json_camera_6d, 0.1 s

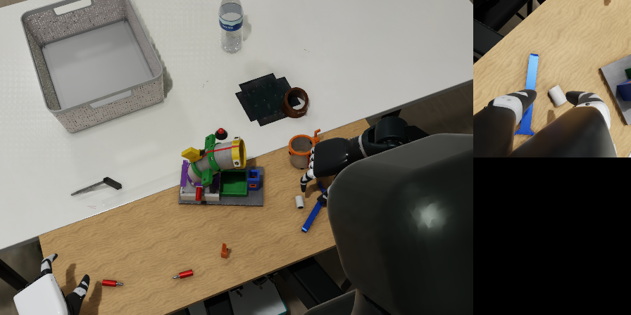R 168 84 1136, -36 74 56, -88 -47 5, 31, tips -21 48 217, -14 95 211, -21 60 145, -42 70 137, -64 81 133. L -339 221 1012, 22 -56 80, -76 -62 -22, 66, tips 22 72 187, 15 156 183, 26 99 132, 45 106 120, 66 117 112. Camera 1107, 0 -48 -88
{"right": {"position": [0.168, 0.084, 1.136], "rotation": [-0.301, 0.476, -0.826, -0.882, -0.469, 0.050], "gripper": 0.031, "thumb": [-0.021, 0.048, 0.217], "index": [-0.014, 0.095, 0.211], "middle": [-0.021, 0.060, 0.145], "ring": [-0.042, 0.070, 0.137], "little": [-0.064, 0.081, 0.133]}, "left": {"position": [-0.339, 0.221, 1.012], "rotation": [-0.615, 0.557, 0.558, -0.757, -0.616, -0.219], "gripper": 0.066, "thumb": [0.022, 0.072, 0.187], "index": [0.015, 0.156, 0.183], "middle": [0.026, 0.099, 0.132], "ring": [0.045, 0.106, 0.120], "little": [0.066, 0.117, 0.112]}}

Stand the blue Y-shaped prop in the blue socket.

{"right": {"position": [0.187, 0.081, 1.143], "rotation": [-0.323, 0.515, -0.794, -0.907, -0.408, 0.104], "gripper": 0.028, "thumb": [-0.021, 0.048, 0.217], "index": [-0.014, 0.095, 0.211], "middle": [-0.021, 0.060, 0.145], "ring": [-0.042, 0.070, 0.137], "little": [-0.064, 0.081, 0.133]}, "left": {"position": [-0.339, 0.221, 1.012], "rotation": [-0.615, 0.557, 0.558, -0.757, -0.615, -0.220], "gripper": 0.073, "thumb": [0.022, 0.073, 0.187], "index": [0.016, 0.155, 0.183], "middle": [0.026, 0.099, 0.132], "ring": [0.045, 0.106, 0.120], "little": [0.066, 0.117, 0.112]}}
